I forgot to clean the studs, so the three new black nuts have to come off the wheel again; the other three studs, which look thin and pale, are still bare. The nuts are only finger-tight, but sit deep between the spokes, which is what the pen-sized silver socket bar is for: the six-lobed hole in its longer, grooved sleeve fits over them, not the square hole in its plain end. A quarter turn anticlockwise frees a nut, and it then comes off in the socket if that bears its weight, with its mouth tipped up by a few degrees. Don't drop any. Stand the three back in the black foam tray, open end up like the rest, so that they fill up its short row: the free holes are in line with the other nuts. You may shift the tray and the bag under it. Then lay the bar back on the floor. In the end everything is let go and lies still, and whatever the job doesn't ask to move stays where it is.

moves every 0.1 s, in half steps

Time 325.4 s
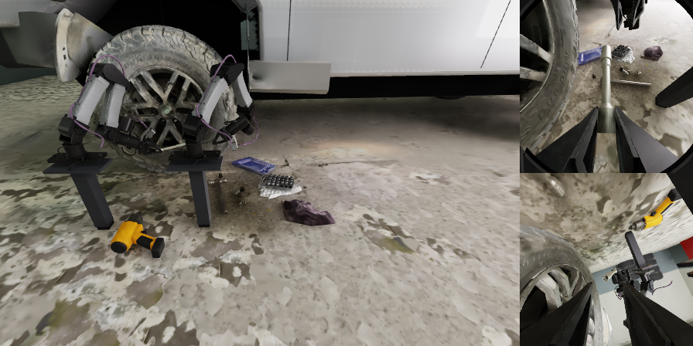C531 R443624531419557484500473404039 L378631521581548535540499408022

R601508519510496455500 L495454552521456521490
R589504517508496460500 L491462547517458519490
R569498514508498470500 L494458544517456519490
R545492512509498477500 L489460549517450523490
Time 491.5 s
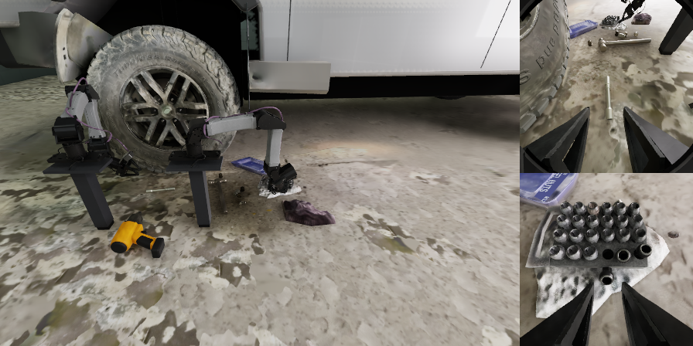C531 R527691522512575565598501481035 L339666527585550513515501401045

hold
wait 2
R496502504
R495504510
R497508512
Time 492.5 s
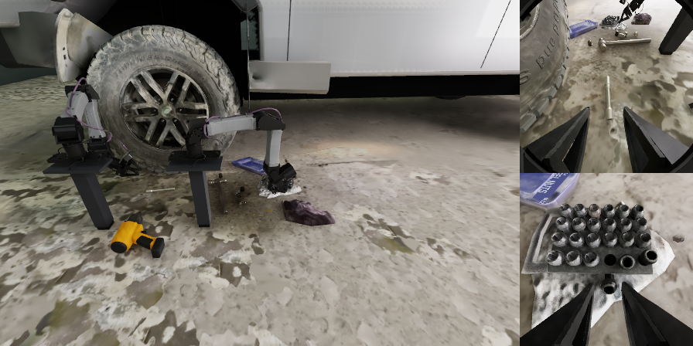C531 R527693525512575565598500482035 L339666527585550513515501401045

R500506500500502502494
R498504498
R496504498
R498504498
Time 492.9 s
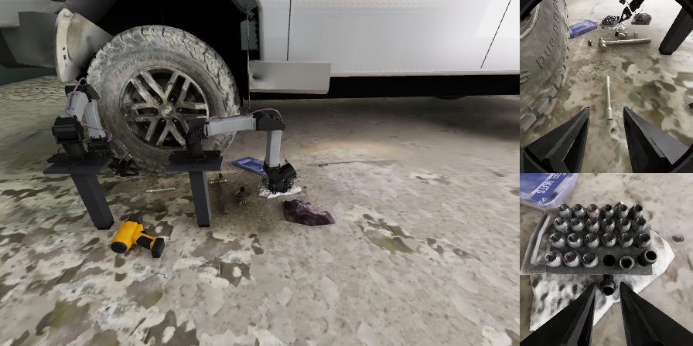C531 R527693525512575565598501481030 L339666527585550513515501401045

R498504498
R498504498498500500470
R498502498498500500470
R498500498500500500479
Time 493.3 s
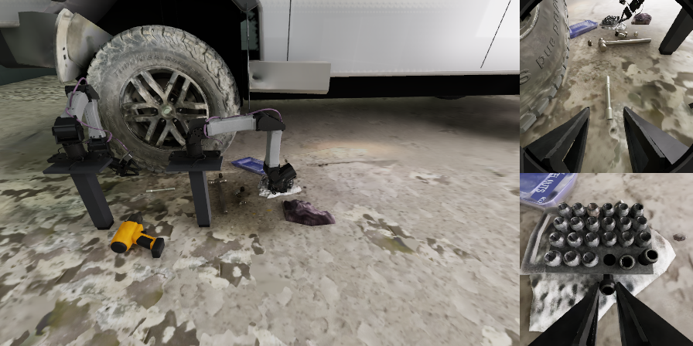C531 R527693525512575565598501481021 L339666527585550513515501401045

R498500498500500500480
R498500498500500500480
hold
hold
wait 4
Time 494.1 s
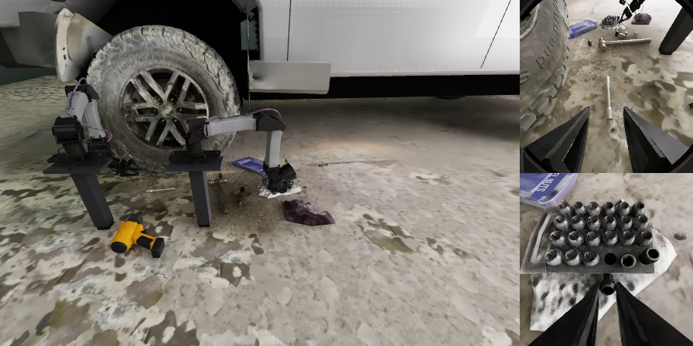C531 R527694525512575565598501481021 L339666527585550513515501401045

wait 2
R500498498
R500496496
R500490494
R502486492
R501478486
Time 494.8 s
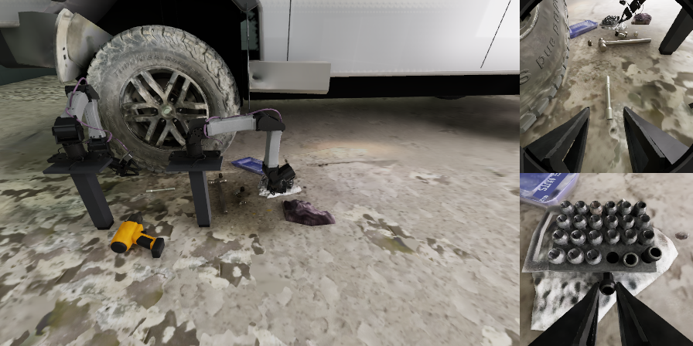C531 R526694524512575565598501481021 L339666527585550513515501401045

R501470484
R505454480
R511442479
R522434495492486494490
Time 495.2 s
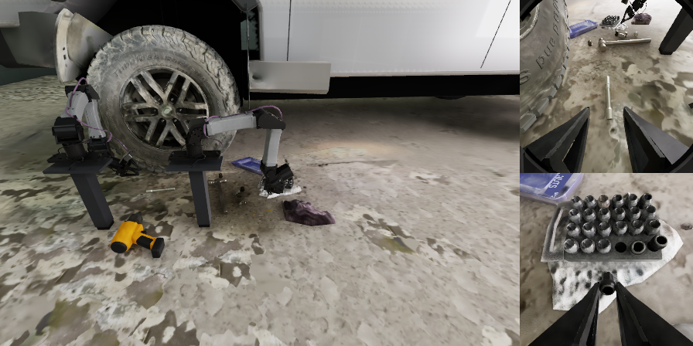C531 R521691520509577563598505480021 L339666527585550513515501401045

R537428514483474487490
R545428526477464483490
R542430530473460481490
R528440531469456486490
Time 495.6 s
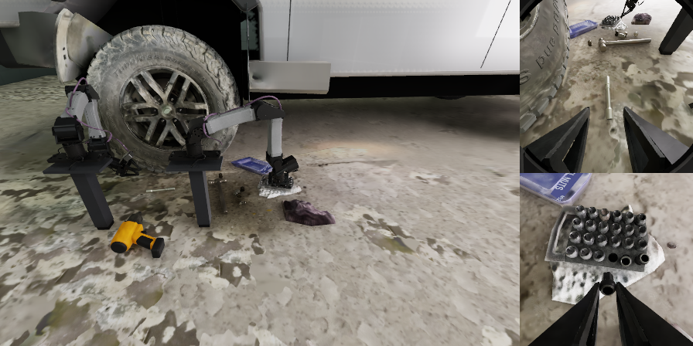C531 R526684523506582557600498492021 L339666527585550513515501401045

R515450523465456490490
R513458519463456490490
R513460515463456490490
R515460515463456490490
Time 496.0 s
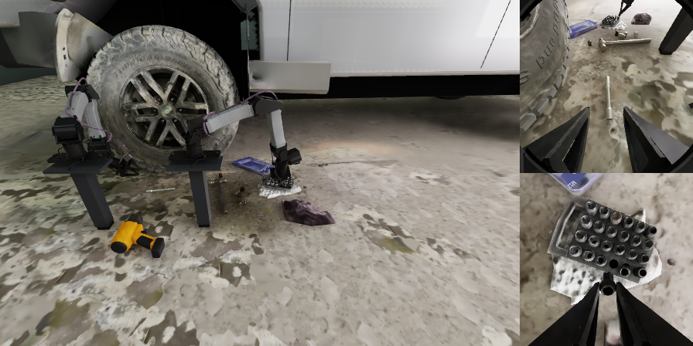C531 R527681527498591542598494517021 L339666527585550513515501401045

R519460517463456490490
R521462517465458490490
R517468517463458490490
R509480512464458492490
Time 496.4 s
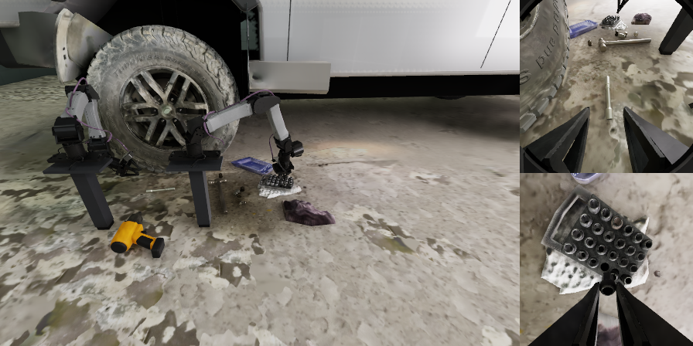C531 R532677532499596527592491537021 L339666527585550513515501401045

R502492506460456494490
R492512498462460498490
R481528489462466502490
R475532479466472504490
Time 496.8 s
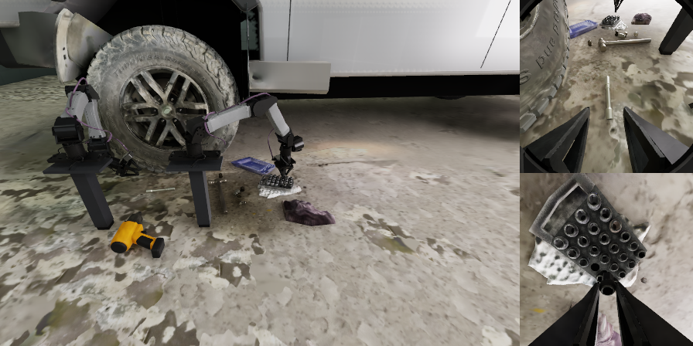C531 R534677537501599513584492554021 L339666527585550513515501401045

R479526477476482505490
R487518481484488505490
R493514486490492505490
R498514492492494502490
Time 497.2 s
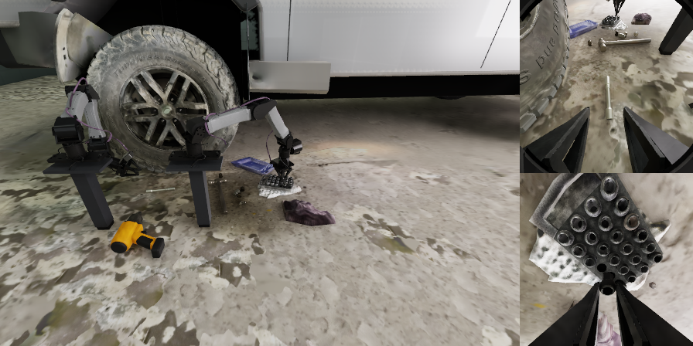C531 R533681535499600507581497558021 L339666527585550513515501401045

R496514492494496502490
R494508492494496502490
R494502494496496502490
R496498496
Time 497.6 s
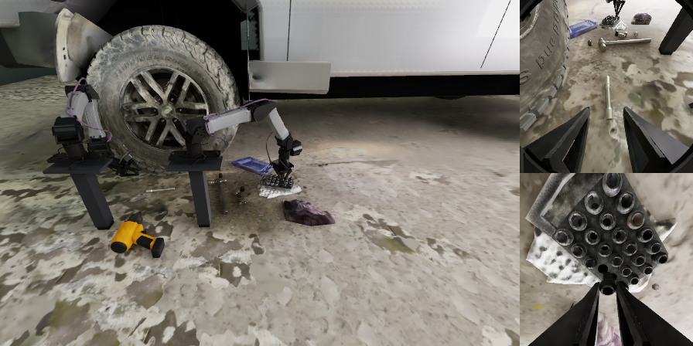C531 R533683535499600506581497559021 L339666527585550513515501401045

R496498496
R496498496
R496498496
R496498496
hold
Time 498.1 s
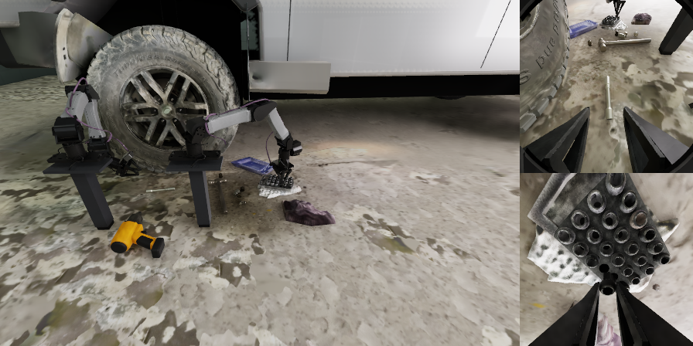C531 R532683534499600505580498560021 L339666527585550513515501401045

hold
hold
hold
R502498504
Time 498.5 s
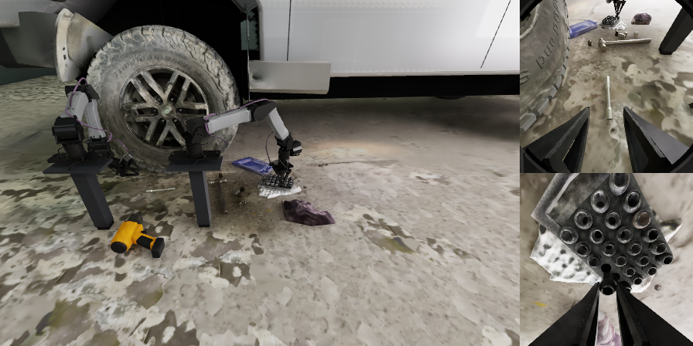C531 R532683534498600504580499560021 L339666527585550513515501401045

R504498504
R504498504
hold
hold
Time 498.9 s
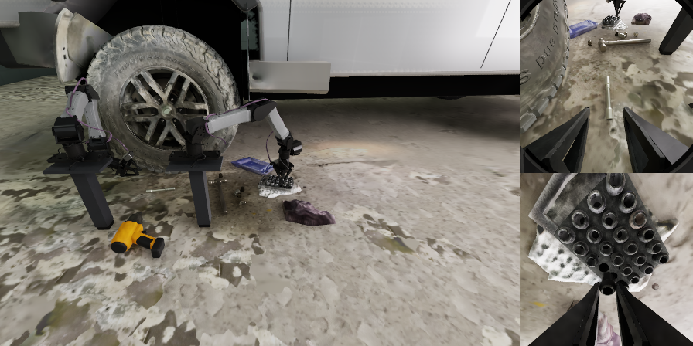C531 R533682534499600505580498560021 L339666527585550513515501401045

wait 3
R496504498496502498490
R496506496492502494490
R492512496490502495490
R488516497492502494490
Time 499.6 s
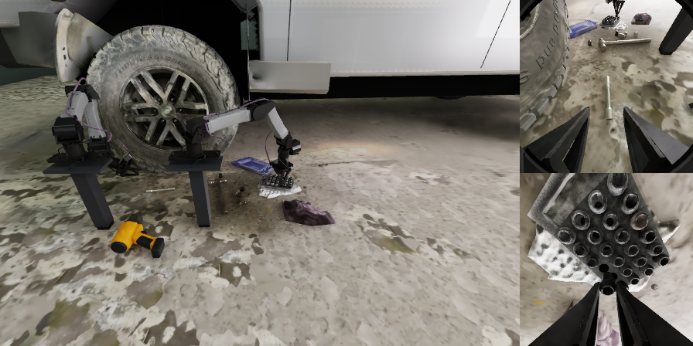C531 R532682535500600502579499561021 L339666527585550513515501401045

R490516493494504496490
R491520490
R493522490
R496522492
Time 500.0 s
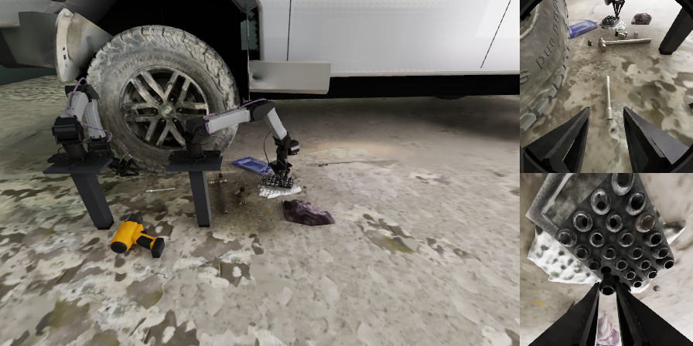C531 R531684535502600500579499562021 L339666527585550513515501401045

R496522494
R500516496
R504512500
R506506504
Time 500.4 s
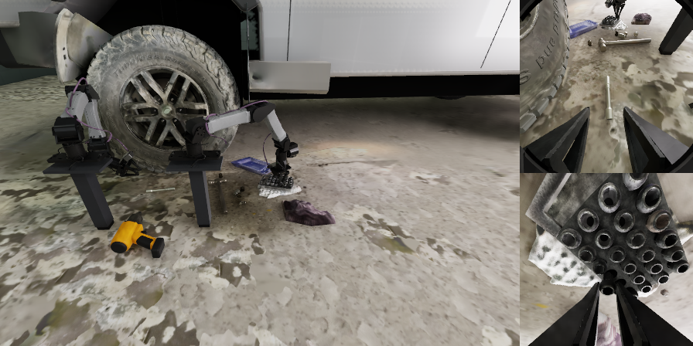C531 R530686534500600498579501561021 L339666527585550513515501401045

R508504504
R506504502
R506504502
R504504502
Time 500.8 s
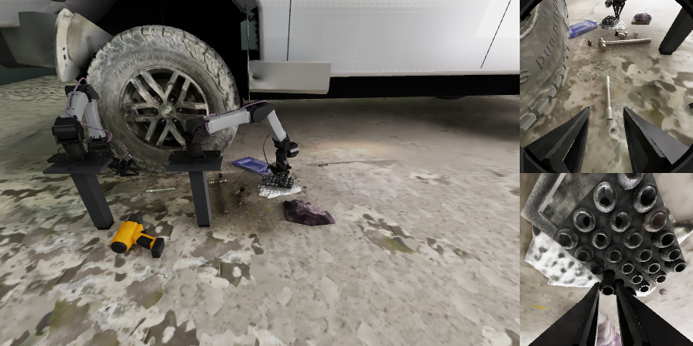C531 R530686534501600499580499561021 L339666527585550513515501401045

R502504500
hold
hold
hold
